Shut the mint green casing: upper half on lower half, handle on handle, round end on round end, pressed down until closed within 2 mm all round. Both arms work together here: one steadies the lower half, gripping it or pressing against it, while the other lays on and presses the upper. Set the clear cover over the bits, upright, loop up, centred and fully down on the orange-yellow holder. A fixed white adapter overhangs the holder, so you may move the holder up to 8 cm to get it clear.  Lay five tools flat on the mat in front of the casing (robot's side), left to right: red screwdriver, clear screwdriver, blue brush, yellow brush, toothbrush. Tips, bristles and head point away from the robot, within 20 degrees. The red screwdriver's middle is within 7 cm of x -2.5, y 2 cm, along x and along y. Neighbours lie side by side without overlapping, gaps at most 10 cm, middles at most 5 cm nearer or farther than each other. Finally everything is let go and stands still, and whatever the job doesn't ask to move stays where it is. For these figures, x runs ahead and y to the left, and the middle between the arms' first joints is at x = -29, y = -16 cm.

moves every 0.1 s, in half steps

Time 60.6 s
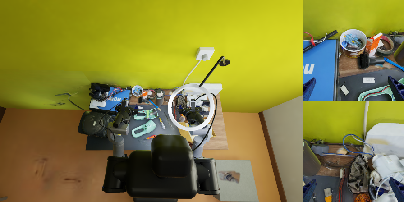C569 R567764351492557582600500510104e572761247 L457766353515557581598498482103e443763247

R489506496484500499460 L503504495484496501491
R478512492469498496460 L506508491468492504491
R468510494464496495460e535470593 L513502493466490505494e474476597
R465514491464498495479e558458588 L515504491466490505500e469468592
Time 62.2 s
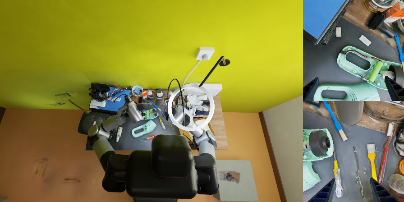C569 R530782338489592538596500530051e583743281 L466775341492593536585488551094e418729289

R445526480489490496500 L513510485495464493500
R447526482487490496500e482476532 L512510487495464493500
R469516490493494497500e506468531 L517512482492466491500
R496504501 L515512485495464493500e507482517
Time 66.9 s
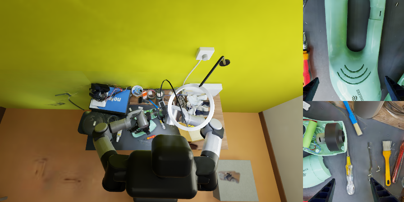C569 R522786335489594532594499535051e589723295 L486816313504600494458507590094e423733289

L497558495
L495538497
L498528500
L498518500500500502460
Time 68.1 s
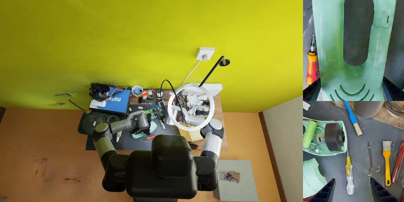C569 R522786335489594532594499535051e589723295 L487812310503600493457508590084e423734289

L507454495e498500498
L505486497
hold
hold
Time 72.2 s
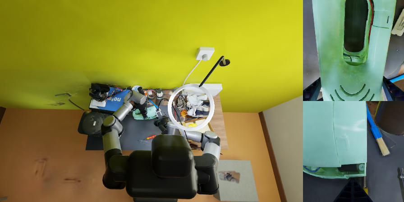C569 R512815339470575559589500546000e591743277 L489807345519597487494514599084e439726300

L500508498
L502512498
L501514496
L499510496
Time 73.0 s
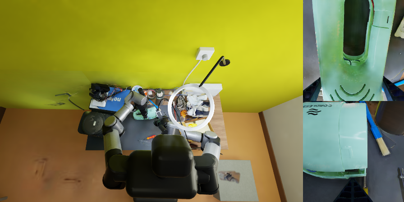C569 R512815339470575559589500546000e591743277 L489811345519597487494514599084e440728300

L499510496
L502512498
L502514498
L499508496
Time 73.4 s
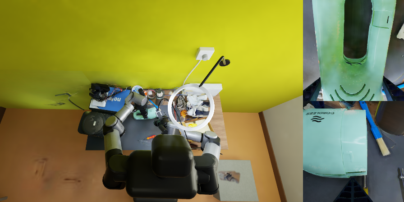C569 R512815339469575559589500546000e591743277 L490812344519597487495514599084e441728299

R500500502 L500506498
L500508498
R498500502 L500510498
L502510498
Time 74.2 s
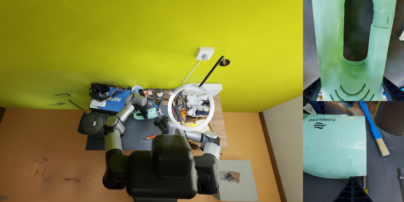C569 R512815339470575559589500546000e591743277 L490814344519597487495514599084e442729299

hold
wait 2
L500500500500500500515
L500500500500500500515
L500500500500500500513
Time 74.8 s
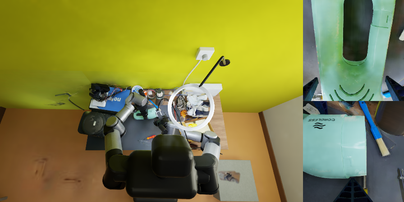C569 R512815339470575559589500546000e591743277 L490814344519597487495514599097e442729299

hold
hold
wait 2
R513488491496504499500 L494472501
R523476483493508497500 L489442504
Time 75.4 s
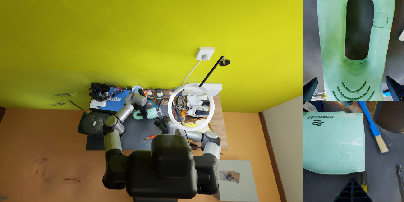C569 R514814338471576558590500544000e592743277 L489811344518597487494514599098e440728299

R527468482493510497500 L489424508
R514480489496506499500 L497454505
R518480500491510498540 L499470476502498502500
R529476502487516494540 L499472445503492505500
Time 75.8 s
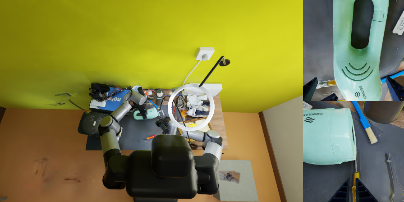C569 R518810335477581555593501537020e593740278 L488801342517598489491513599098e434725299

R530466508489516494540 L499470435505494505500
R527470505487516496520 L506486429505498505460
R529472504487516496507 L508500427505496505460
R529472504487516494500 L511506422503496505460e476528472
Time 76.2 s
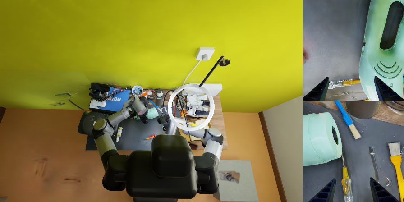C569 R524805336486587548597501526050e593737282 L488799328513599493485509598059e425727294

R517482505493510495500 L505504452503498504472e488520482
R518480509493510497500 L513510455502498502485
R529478502489514498500 L513518444503496504495
R536468509489516496500e502488510 L518524427501498504500
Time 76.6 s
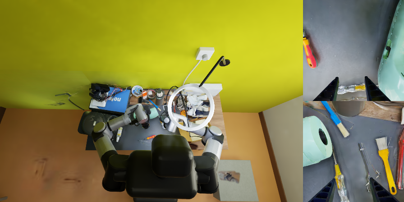C569 R529800336492590543598500518050e593735284 L491802318511599496481506598038e423732290

R524482506493510497500 L511514455
R525476505494508499500 L514516456501498504500
R539468500492512500500 L518522447504494509500
R551456508491514498500 L526528427502496510500
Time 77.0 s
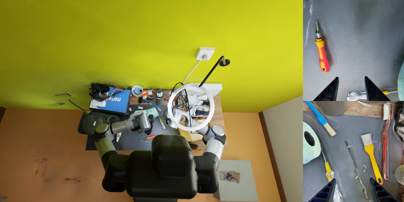C569 R536795337496593538600500510050e595732285 L494806308506600498478503597038e425736288

R529472504496508499500 L516516456
R529470502496506499500 L516518456501496504500
R537464493492508500500e526462507 L518522449504492507500
R540456498494510499500e531454510 L524524436499496506500e531514502
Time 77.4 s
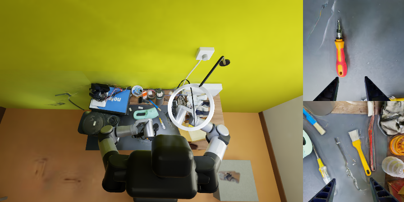C569 R543788336498594533600500504050e599727286 L498810298502600500473501596038e430740287

R528468498496506499500 L516518458499498506500e522502508
R524474495496504499500 L507508484
R524476495 L501502496
R522476496498504500500e521464504
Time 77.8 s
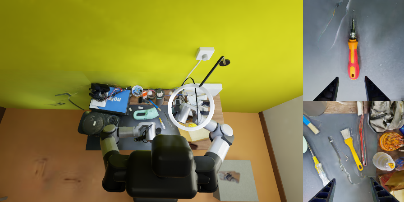C569 R548783335499595530600501501050e603722287 L500812294500600499473500596038e432740288

R517482495e520460506 Le497482515
R516484499498502498500 Le495480517
R509490496 L498498502
R510490498
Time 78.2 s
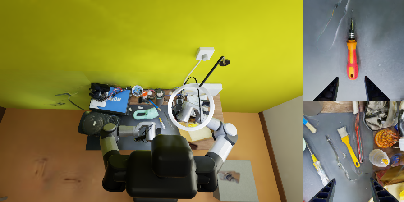C569 R550780334500596529600501499050e606716287 L499812295499600500473500596038e432738290

R512490498500502498500e509474504
R510490498e509470504
R510490498498502498500 Le497482515
R505494497 Le497480515
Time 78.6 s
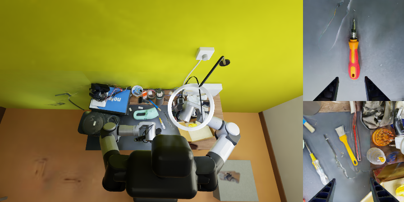C569 R552779334500596528600500498050e607712288 L500812294500600500473500596038e432737291

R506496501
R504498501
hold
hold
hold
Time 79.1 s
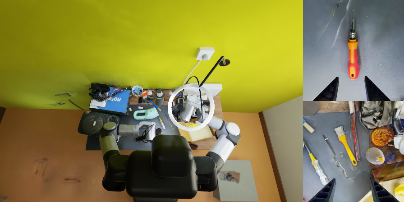C569 R552778334501596528600500498050e607712288 L500812294500600500473500596038e432736291

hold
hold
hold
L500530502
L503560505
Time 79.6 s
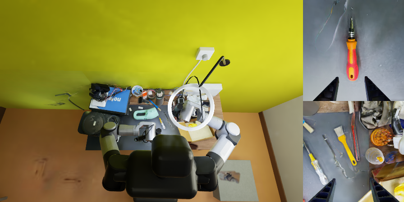C569 R552778334501596527600500497050e607712288 L500815295500600500473500596038e433737291

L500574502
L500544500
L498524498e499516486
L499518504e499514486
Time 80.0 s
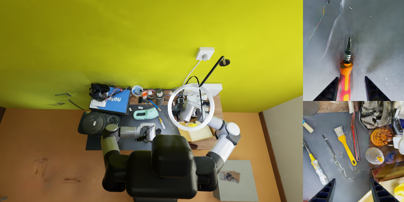C569 R552778334501596527600500497050e607712288 L500824295500600500473500596038e434741288

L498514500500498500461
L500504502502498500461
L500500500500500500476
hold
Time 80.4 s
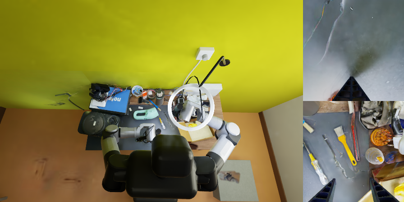C569 R552778334501596527600500497050e607712288 L500825295500600500472500596000e434741287

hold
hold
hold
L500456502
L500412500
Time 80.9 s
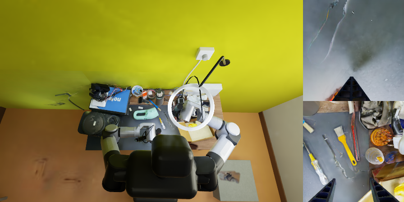C569 R552778334501596527600500497050e607712288 L500819295499600499472501596000e434740288

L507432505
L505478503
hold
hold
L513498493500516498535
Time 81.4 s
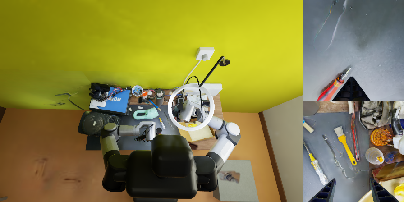C569 R552778334501596527600500497050e607712288 L501813295500600500475500597004e434738291

L524496489500532498535
L532496487500538500525
L533498489502538500506
L535498489502538500500
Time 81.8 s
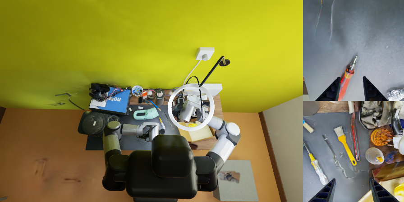C569 R552778334501596527600500497050e607712288 L507813293500600500502500600033e439737293

L534496487500536500500
L523498491500522500500
L517498495500520500500
L519498492500524500500
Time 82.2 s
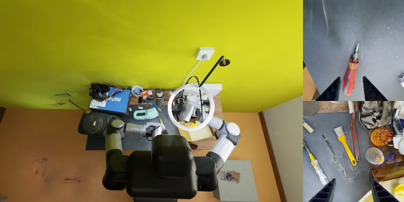C569 R552778334501596527600500497050e607712288 L512812291500600500521500598033e444736295

L521498494500522500500
L511500496500514500500
L509500496500512500500
L511500494500514500500
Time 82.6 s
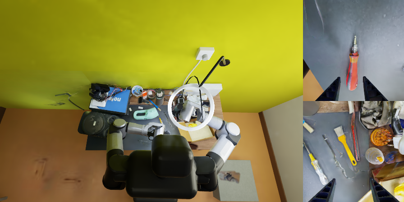C569 R552778334501596527600500497050e607712288 L514812290500600500532500595033e447735296

L513500495500514500500
L511500496500514500500
L513498495500514500500
L509498496500510500500
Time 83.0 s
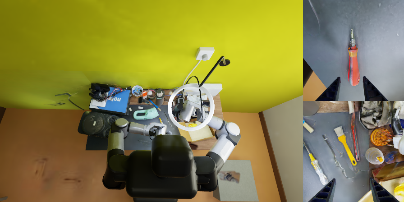C569 R552778334501596527600500497050e607712288 L516812289500600500541500591033e449734297

L504500499
hold
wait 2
L502530500500498500500
L504560501500494500500
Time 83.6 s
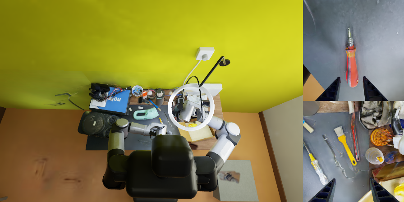C569 R552778334501596527600500497050e607712288 L517815290501600501541499591033e450735296

L500572498498492502500
L500544498
L498524498
L500518500
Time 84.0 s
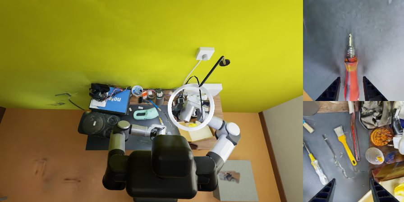C569 R552778334501596527600500497050e607712288 L517824290500600500538500592033e451738294

L500512498500500500466
L500504500500500500466
L500502500500500500479
L500500500500500500485
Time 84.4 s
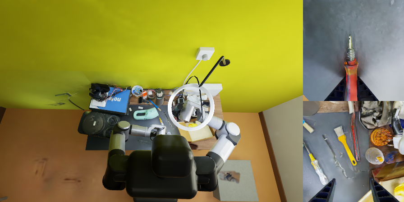C569 R552778334501596527600500497050e607712288 L517825290500600500538500592016e451739294

L502500500500500498485
L502500500500500498485
L502456500
L502410500
L505432503
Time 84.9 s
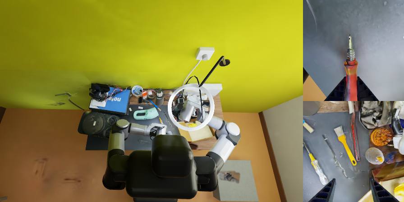C569 R552778334501596527600500497050e607712288 L517815289500600500538500592016e450736295

L503478504e498502498
Le498510492
hold
hold
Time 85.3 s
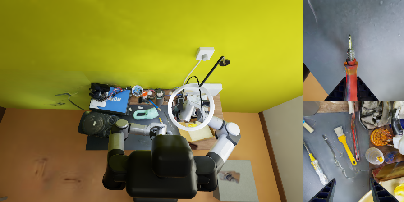C569 R552778334501596527600500497050e607712288 L517814290501600500538500592016e449736295

hold
L480500504500518500490
L463500509500534500490
L454500513500536502490
L457500511500538500490
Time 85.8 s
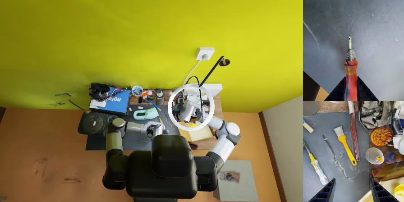C569 R552778334501596527600500497050e607712288 L510814291500600500558500581016e444733297

L457502511500538500490
L455502511500538500490
L451500512500538500490
L447500512500538500490e454486495
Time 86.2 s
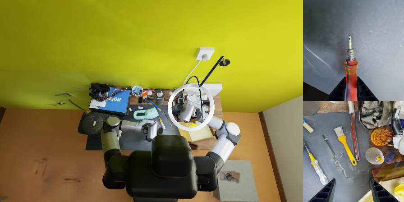C569 R552778334501596527600500497050e607712288 L501814294500600500579500561016e435729298

L449500510500538500490e458488492
L453502509500536500490
L453502509500538500490
L453500511500538500490
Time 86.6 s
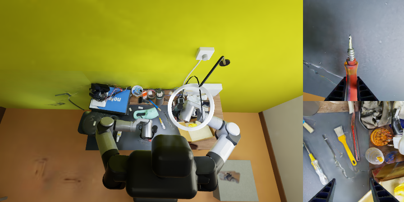C569 R552778334501596527600500497050e607712288 L491814296500600500594500535016e427725297

L453500511500536502490
L453502511500538502490
L455504509500538500490
L455504509500536500490e467488486
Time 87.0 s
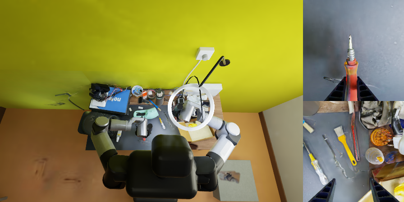C569 R552778334501596527600500497050e607712288 L481815299500600500600500507016e421721296

L471518506500524500490e481506485
L486528503500508500490
L492530500
L494524499498502500490
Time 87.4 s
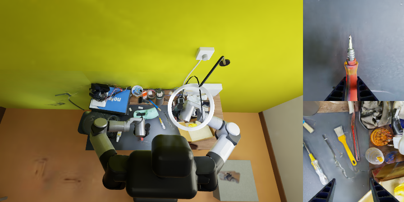C569 R552778334501596527600500497050e607712288 L478819299500600500600500500016e419722294

L494520499
L496516501500502500490
L496516501
L496514501
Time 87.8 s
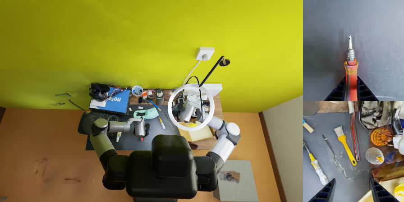C569 R552778334501596527600500497050e607712288 L478822299500600500600500498016e420723294

L496508499
L498508498
L500512500
L498510500500502500514
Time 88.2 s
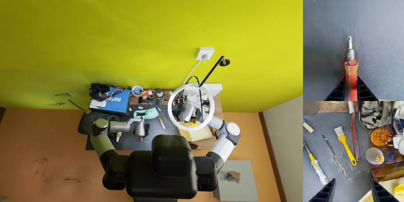C569 R552778334501596527600500497050e607712288 L478824299500600500600500498016e420724293

L498504498500502500514
L498502498500500500512
hold
hold
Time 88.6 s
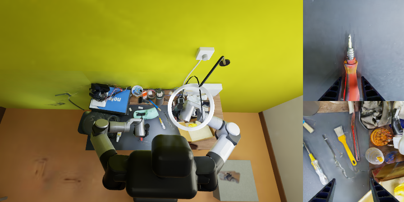C569 R552778334501596527600500497050e607712288 L477824299500600500600500497028e420724293

hold
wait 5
R480522494496490501487 L496474501
R459546490492478500487 L494450501
R450556485490476500492 L495438507
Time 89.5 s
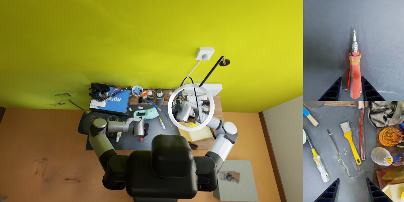C569 R547784333498597524600500507038e604715289 L476818299500600500600500498028e417721293

R452554485492478500500 L481446508504500499500
R452554485496478499500 L464452511506500501500
R452554485496478499500 L457456511506502501500
R453554481494478499500 L461458510506502499500
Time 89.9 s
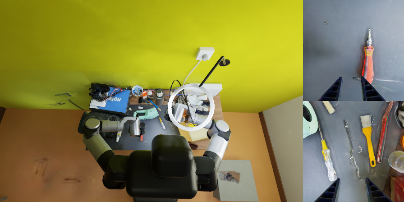C569 R537794330495598520597500524038e597721291 L469809301500600504600500498028e410713291

R455554480496480499500 L461460510506500499500e458470474
R453556479496480499500 L459458510506500501500e459470469
R471536485496486499500 L474476503
R475536485496494499500 L474476505504502499500
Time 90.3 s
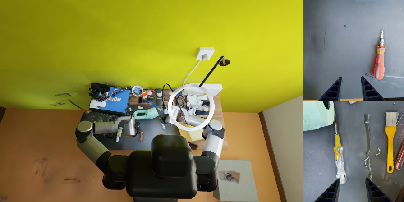C569 R530803327494598517594500535038e590725293 L462802303500600507600500498028e403707286

R468546482495496497500 L467468507504502499500
R462552475493494497500 L463464507506500499500
R474538483496496499500 L477474507
R488518492 L478478504
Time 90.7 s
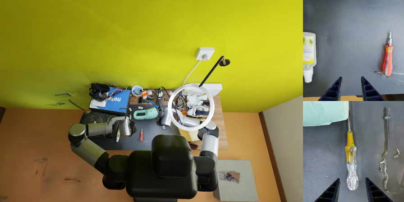C569 R524811324495599513593500537038e584729293 L455797304500599510600500498028e398701282

R495506497 L479478506502500500500
L481480508504500501500
R498502498 L487484505
L489486504504500499500
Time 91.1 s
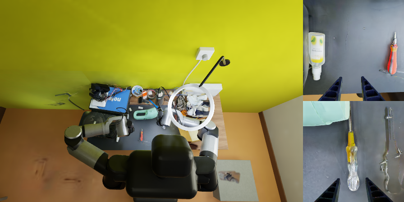C569 R524811324495599513593500537038e584729293 L451793305500599512600500498028e395697279

L491488504
L492490502
L492492502
L493492504
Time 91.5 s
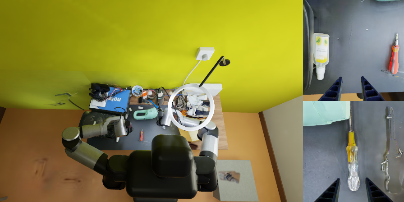C569 R524811324495599513593500537038e584730293 L449791305500599513600500498028e394695277

L493490504502502500500
L497492505
L500496502
hold
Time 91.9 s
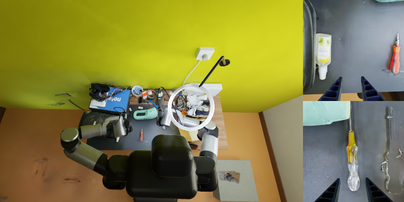C569 R524811324495599513593500537038e584730293 L448790305500599514600500498028e393693276

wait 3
R500530502
R499560504500496500500
R502574500498494498500
R502550502
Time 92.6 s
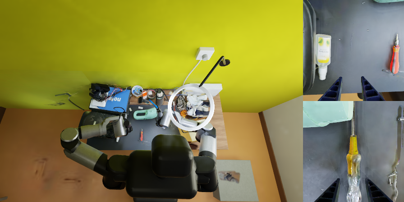C569 R523822324494599513592500540038e581733291 L448790305500599514600500497028e393693276

R504528501
R502510502500500500463
R502504500500500500463
R500500500500500500477
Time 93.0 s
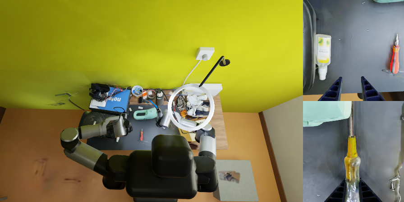C569 R524825324494599513591500540018e580734291 L448790305500599514600500497028e393693276

R500500500500500500484
R500500500500502500484
R500500500500502500484
R518488509
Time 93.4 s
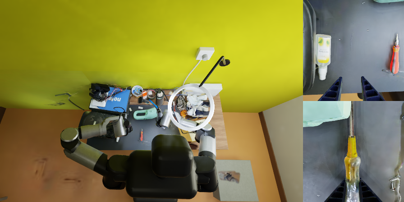C569 R524824324494599513592500540018e581734291 L448790305500599514600500497028e393693276

R536476517
R529440515
R505412505
R493438505e509488504
